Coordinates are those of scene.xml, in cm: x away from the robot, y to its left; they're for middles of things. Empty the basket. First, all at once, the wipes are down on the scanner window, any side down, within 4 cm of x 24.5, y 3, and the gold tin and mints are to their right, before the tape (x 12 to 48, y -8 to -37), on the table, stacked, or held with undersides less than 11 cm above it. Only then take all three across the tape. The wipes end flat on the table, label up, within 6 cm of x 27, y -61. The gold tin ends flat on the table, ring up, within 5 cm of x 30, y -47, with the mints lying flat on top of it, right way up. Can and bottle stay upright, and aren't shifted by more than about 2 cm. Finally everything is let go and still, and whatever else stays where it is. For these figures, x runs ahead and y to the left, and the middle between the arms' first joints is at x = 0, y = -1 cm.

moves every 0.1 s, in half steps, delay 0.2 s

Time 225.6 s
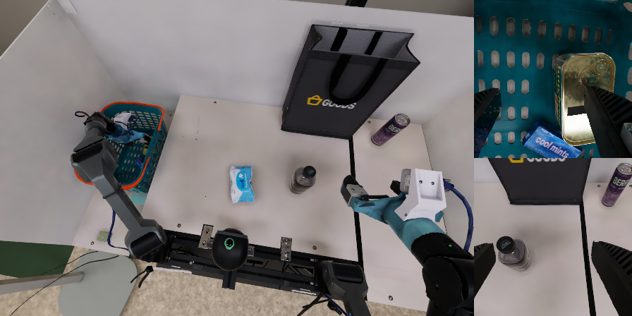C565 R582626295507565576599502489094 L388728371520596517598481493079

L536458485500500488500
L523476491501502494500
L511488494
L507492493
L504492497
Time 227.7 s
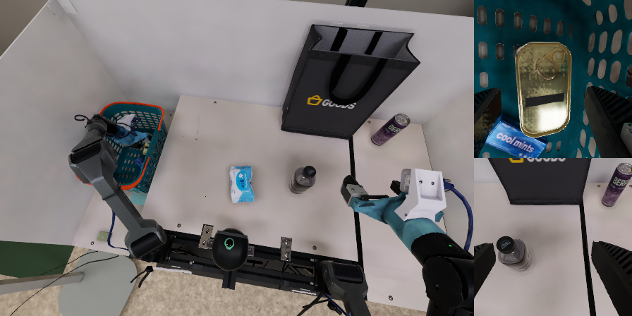C565 R582626295507565576599502489094 L398726368534593516594467496079

L505528505
L505530505
L507530505
L507530505
L507530505
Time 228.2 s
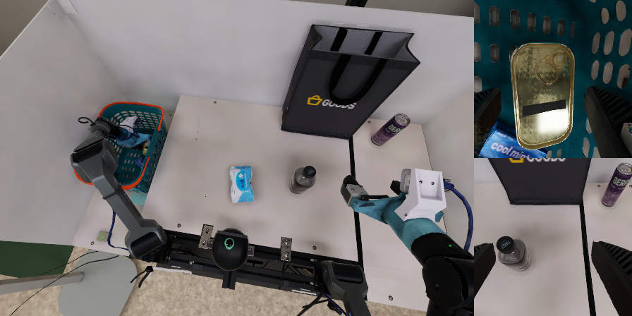C565 R582626295507565576599502489094 L399730368534593517594466496079

L505526503
L500520502
L500516502
L499514504
L499512504
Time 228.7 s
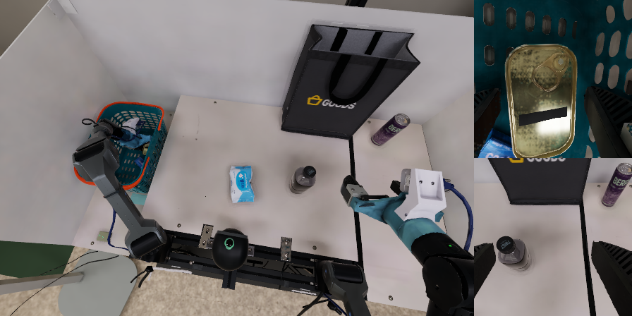C565 R582626295507565576599502489094 L400732369534593517594467496079

L498512502
L498510502
L501506504
L500502502
hold
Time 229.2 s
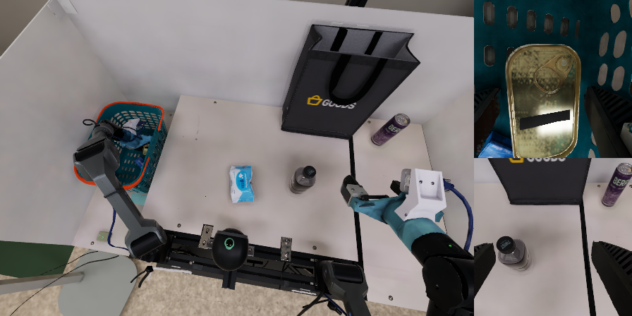C565 R582626295507565576599502489094 L400734369533593517594467496079

hold
hold
L500500500500498500460
L500500500500498500460
L500500500500498500460
